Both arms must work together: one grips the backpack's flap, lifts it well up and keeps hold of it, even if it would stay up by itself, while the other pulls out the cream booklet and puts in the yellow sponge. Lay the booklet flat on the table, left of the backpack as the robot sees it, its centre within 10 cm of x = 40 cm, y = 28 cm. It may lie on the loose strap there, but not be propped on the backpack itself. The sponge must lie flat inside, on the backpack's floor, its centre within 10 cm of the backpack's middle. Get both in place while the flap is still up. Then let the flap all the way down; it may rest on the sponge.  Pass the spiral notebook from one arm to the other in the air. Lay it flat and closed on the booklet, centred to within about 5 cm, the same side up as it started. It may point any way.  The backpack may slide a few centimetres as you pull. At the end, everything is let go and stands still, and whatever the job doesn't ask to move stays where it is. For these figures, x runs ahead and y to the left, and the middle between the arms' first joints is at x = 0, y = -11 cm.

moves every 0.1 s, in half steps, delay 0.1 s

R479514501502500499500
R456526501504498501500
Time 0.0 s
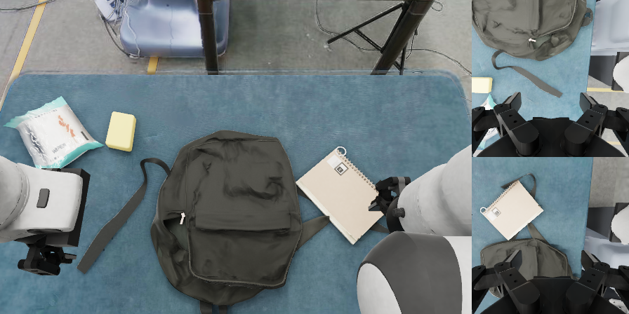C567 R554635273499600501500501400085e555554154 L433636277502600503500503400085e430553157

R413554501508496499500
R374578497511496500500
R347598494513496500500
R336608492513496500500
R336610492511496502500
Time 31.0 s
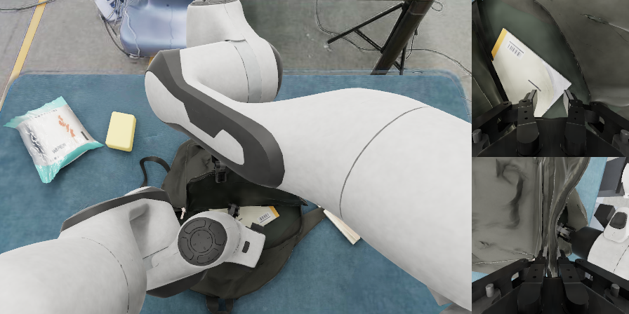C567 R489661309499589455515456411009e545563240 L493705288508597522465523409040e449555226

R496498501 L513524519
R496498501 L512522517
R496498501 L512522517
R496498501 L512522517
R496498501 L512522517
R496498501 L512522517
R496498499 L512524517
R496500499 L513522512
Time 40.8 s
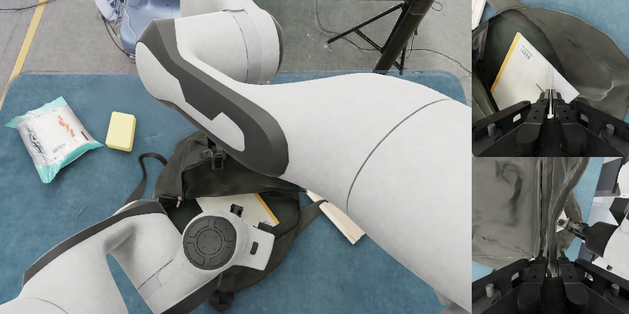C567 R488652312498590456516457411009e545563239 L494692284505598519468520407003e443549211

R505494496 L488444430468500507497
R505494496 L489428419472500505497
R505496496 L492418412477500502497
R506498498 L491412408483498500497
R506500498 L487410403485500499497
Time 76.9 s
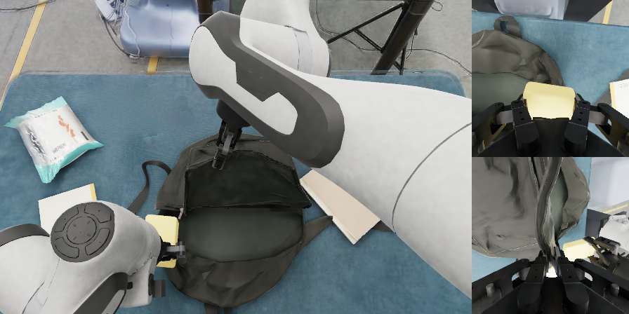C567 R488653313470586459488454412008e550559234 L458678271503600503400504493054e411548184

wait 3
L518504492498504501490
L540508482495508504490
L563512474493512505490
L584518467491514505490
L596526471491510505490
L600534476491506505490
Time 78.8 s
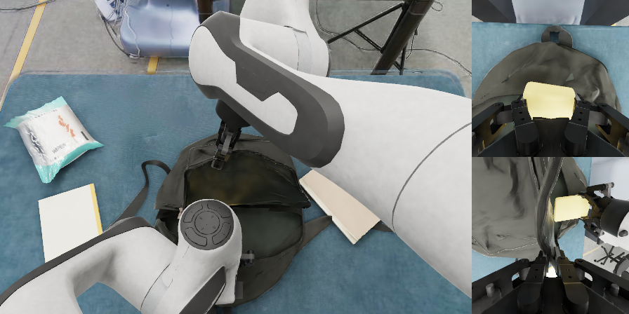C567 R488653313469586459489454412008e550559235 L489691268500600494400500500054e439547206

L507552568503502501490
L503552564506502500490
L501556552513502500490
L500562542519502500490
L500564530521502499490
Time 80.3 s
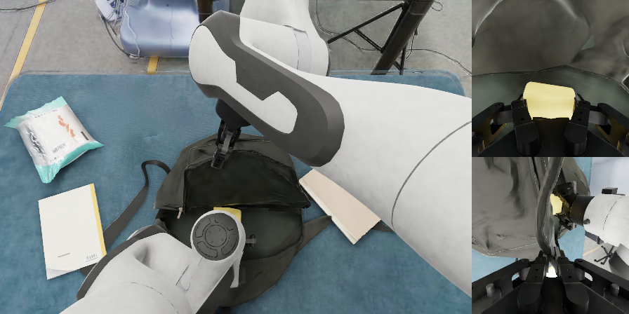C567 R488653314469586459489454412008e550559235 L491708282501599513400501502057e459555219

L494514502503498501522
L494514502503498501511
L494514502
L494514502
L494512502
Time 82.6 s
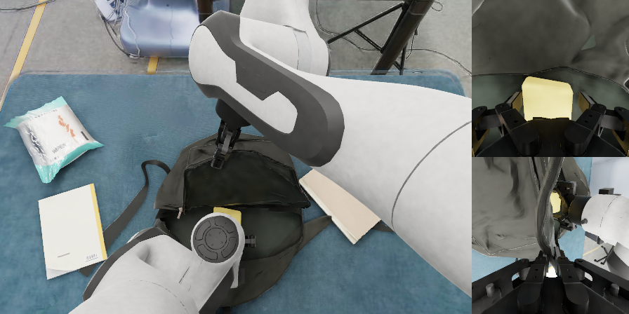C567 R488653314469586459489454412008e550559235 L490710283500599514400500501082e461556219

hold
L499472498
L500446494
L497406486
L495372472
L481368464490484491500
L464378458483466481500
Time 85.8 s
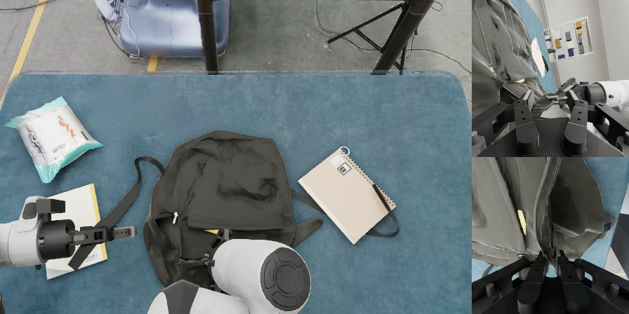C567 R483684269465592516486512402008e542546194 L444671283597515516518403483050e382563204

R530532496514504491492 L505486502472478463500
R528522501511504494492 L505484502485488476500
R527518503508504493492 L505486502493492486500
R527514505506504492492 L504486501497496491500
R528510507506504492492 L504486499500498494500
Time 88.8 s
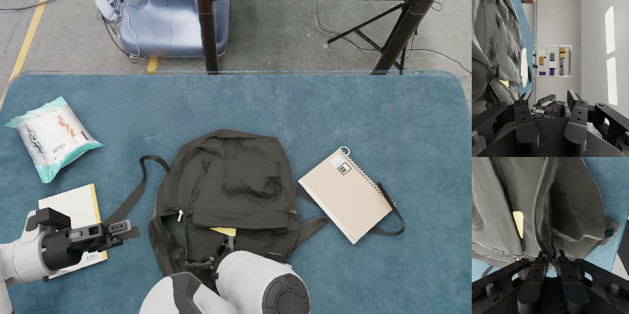C567 R485688268467592523485519403008e540547200 L445669284596499528499400500050e373570200

R510504499
R508504499
R508504499
R508504499501500497540
R508504499501500497540
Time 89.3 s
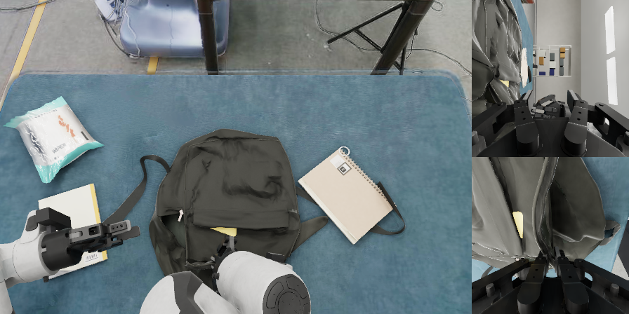C567 R486688268467592523485519403008e540547200 L445669284596499528499400500050e373570200

R508504499501500497540
R506504498499500498540
R502502495498500501540
R497500492496500501540
R495500491496500501531
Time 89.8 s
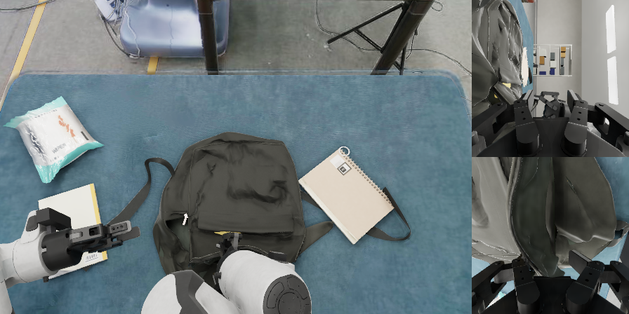C567 R487688269469592524485521403061e540548201 L445669284596500528500400500050e373570200

R495498493498500501518
R495498493498498501507
R494496494
R494494494
R492494494
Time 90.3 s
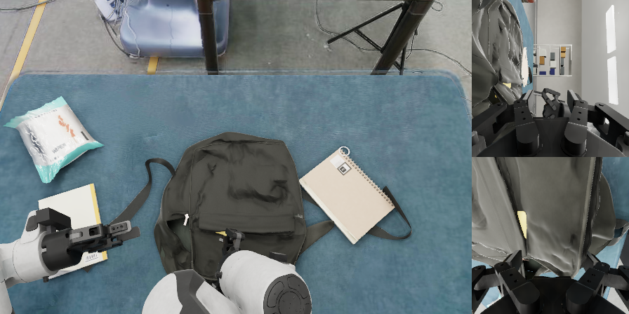C567 R488689269469592524484520403085e540548201 L445669284596500528500400500050e373570200

R492494494
R492494494
R492494494
R492494494
R492494494
R493494492
R495494491
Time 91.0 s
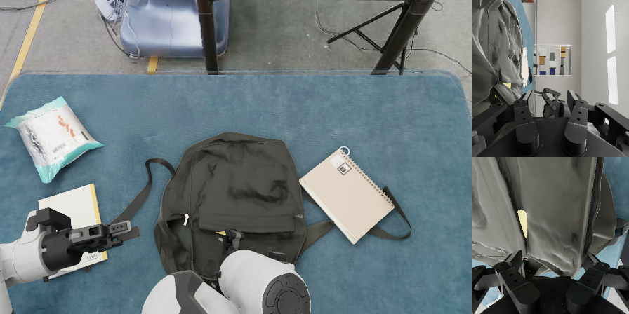C567 R487689269469592524485520403085e540548201 L445669284596500528500400500050e373570200

R497494492
R498494494
R499494496
R499494496
R497494497
R499494496
R499494496
R499494496
R499494496
R497494497
R499494496
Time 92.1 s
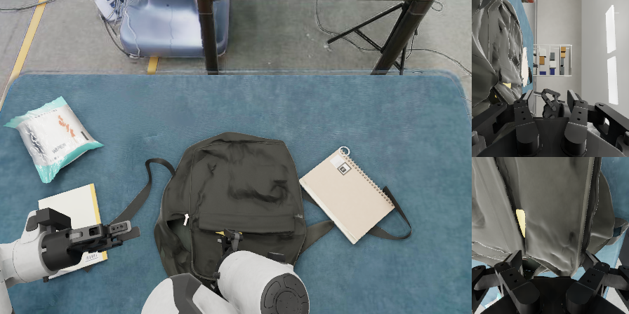C567 R487689269469592523485519403085e539548201 L445669284596500528500400500050e373570200

R499492498
R499492498
R499492498
R499492498
R500492500
R500492500
R500492500
R502492499
R502492499
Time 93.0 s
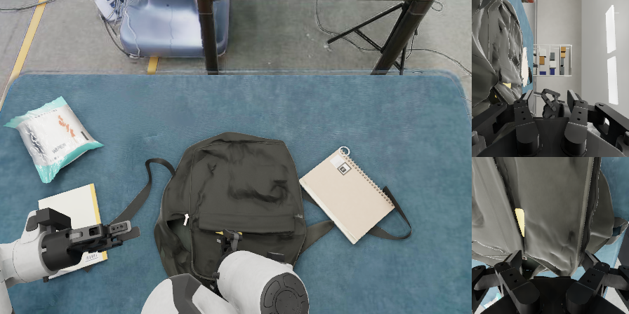C567 R487689268469592523486519403085e540547200 L445669284596500528500400500050e373570200

R502492499
R502494499
R506476494
R512460487
R522438478
R531422474
R549418489501504502500
R566422507498508501500
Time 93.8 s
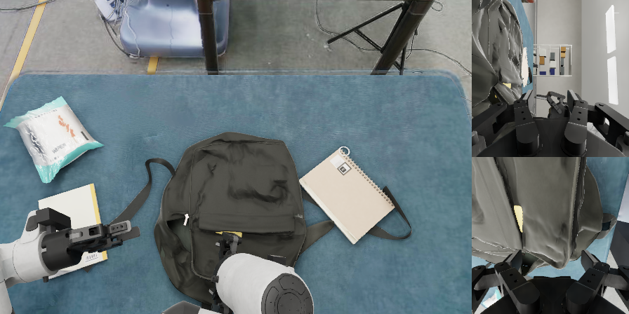C567 R487683265469593520486517402085e543546190 L445669284596500528500400500050e373570200

R595428541492516501500
R615434568485520501500
R634442593481526500500
R645448606477528500500
R645466617473530501493
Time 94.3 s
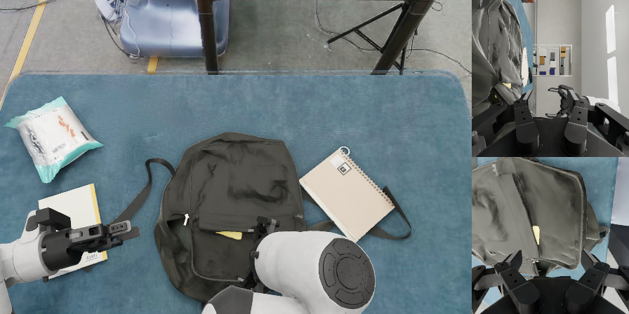C567 R506672272471595515476508403085e548548173 L445669284596500528500400500050e373570200

R642484622470530504493
R637510624470528504485
R633536627468528505492
R632552630466528506484
R633560633467528507492
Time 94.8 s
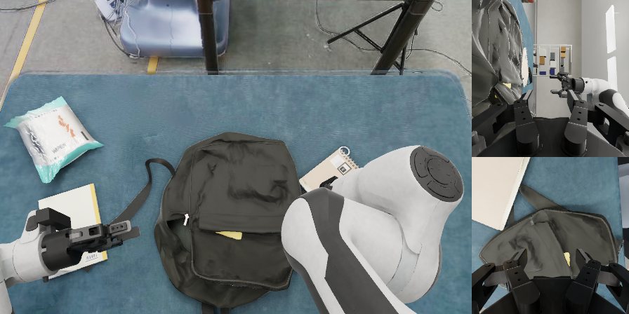C567 R535669289475597504458493410070e549546187 L445669284596500528500400500050e373570200

R634562635467528507485
R639560638469526509493
R639558638468526507485
R641556637470528506492
R635558631470528506485
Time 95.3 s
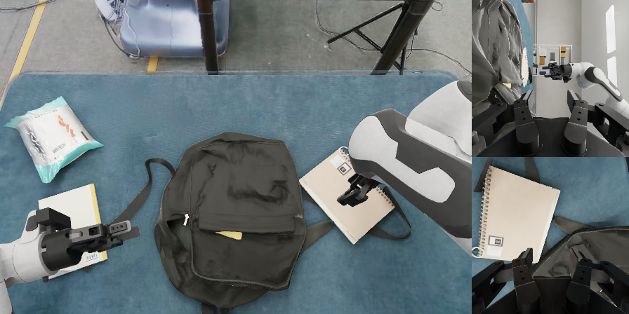C567 R561679307473596488442474422051e561551218 L445669284596500528500400500050e373570200

R626562623472526505493
R600574605477522506493
R580586591479518505500
R554588570485514505500
R538584554487512505500
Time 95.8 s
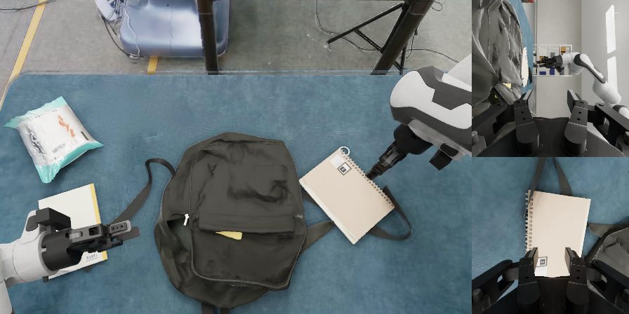C567 R582690322470592476431461438040e573565240 L445669284596500528500400500050e373570200

R523556543493508505500
R516528533
R512508528
R510496524
R509494520
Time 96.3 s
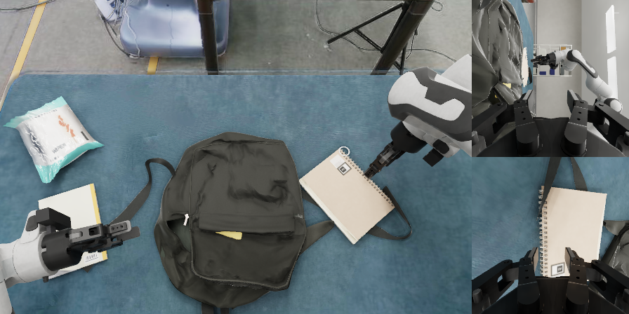C567 R584700326468591472429458444040e577574249 L445669284596500528500400500050e373570200

R508498518
R508500516
R508500516
R508500516
R508500516
R507502514
R507504513
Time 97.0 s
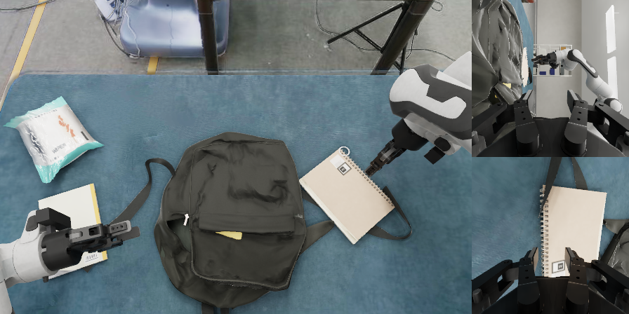C567 R585699327468591473429458444040e577574249 L445669284596500528500400500050e373570200

R503506508
R502506506
R499506504
R499504504
R499504504
R499504504
R499504504
R499504503
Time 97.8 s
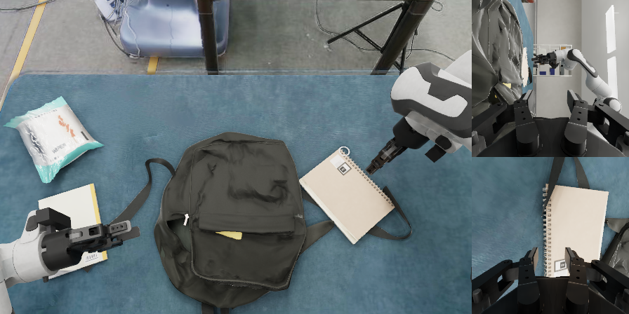C567 R585699328468591473429458444040e577575249 L445669284596500528500400500050e373570200

hold
hold
hold
hold
hold
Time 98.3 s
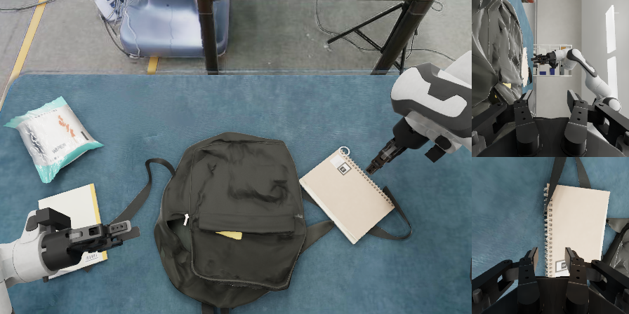C567 R586699328467591473429458444040e578575250 L445669284596500528500400500050e373570200

hold
hold
hold
R499504498
R501510496
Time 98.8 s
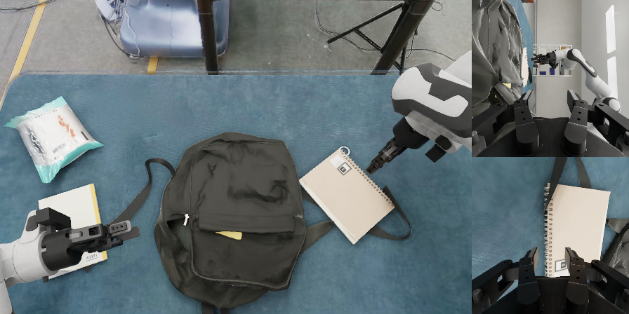C567 R586699328467591473430458443040e578576249 L445669284596500528500400500050e373570200

R499514492
R500514494
R499518492
R501518491502504499500
R501520491
R501518491
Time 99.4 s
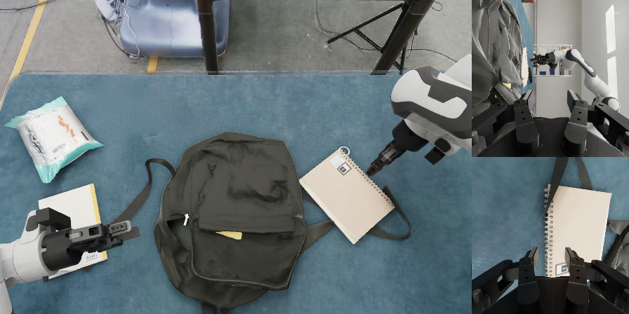C567 R586701327466590472430456443040e579576250 L445669284596500528500400500050e373570200

R497520492
R496520495
R494522496
R494522496
R492522496
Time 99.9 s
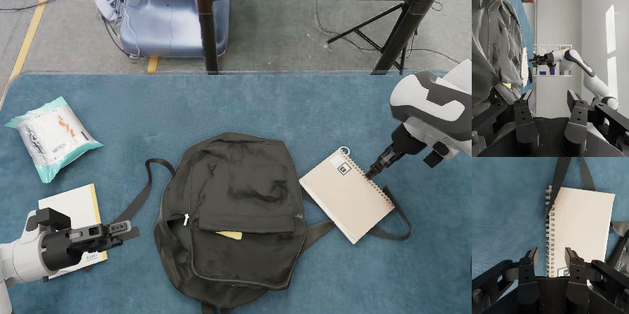C567 R586704326466590472430456444040e579577250 L445669284596500528500400500050e373570200

R492522496
R492522496
R492522496
R492522496
R492522496
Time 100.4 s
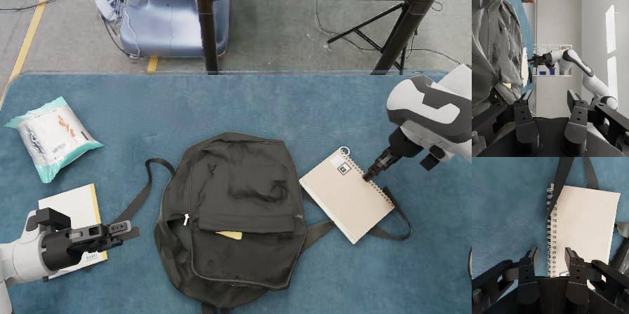C567 R585707326466590472430456444040e579578251 L445669284596500528500400500050e373570200

R492522496
R490526495
R490530495
R500500500500500500500
R500500500
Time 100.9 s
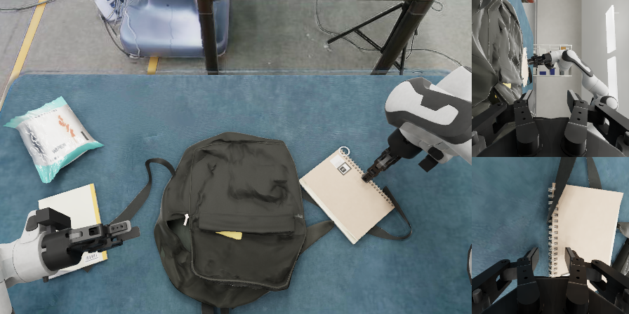C567 R586708326466590472430457444040e579579251 L445669284596500528500400500050e373570200

hold
hold
R500506500502500499486
R500512500502502499486
R500514500502502499475
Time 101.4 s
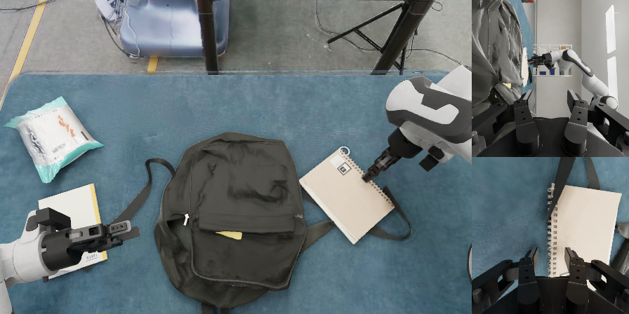C567 R585708326466590472430456444033e579579251 L445669284596500528500400500050e373570200

R498514501502502499487
R498512501502502499475
R501510504503502497485
R501510502503502497487
R501510502503502497487
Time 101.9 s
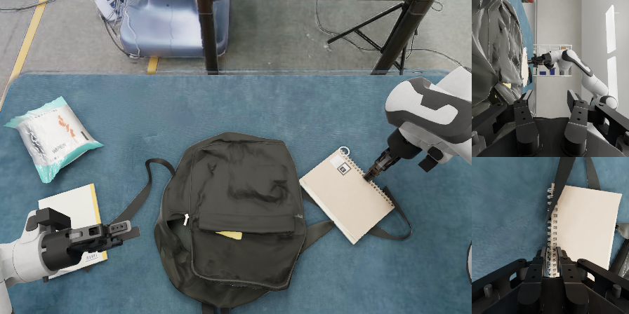C567 R585708325466589471430455444013e579579252 L445669284596500528500400500050e373570200

R501510502503502497487
R501510502
R501510502
R501510502
R501510502
R501510502
R501510502
R501510502
R501510502
R501510502
R501510502
R501510502
R501510502
R510492503
R520472502
R523450500
R525430498
R499412492502504499490
R473402482500506500490
R436390467498512501490
